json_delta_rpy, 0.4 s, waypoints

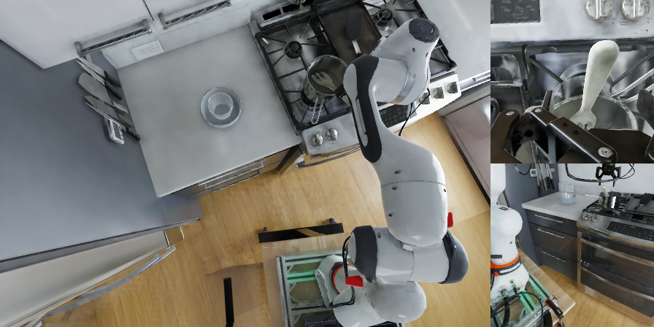R 676 -48 217, 10 1 -99, -23 97 -1, 88. Camera 314 361 1017, 18 -1 -98, -11 -99 -1

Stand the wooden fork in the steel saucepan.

{"arm": {"position": {"x": -47.1, "y": -6.8, "z": 66.8}, "rotation": {"roll": 2.9, "pitch": -9.0, "yaw": -0.1}}}
